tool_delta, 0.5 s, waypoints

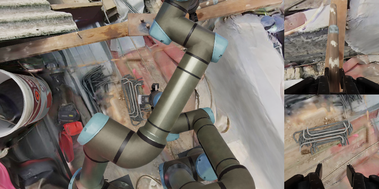R 53 1327 249, -11 96 26, 2 -26 96, 50. L 186 951 518, 26 92 29, 27 22 -94, 22. Camera 1499, 0 98 19, 100 0 0

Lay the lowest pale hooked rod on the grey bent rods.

R493515481497501476501 L544501570502500509478
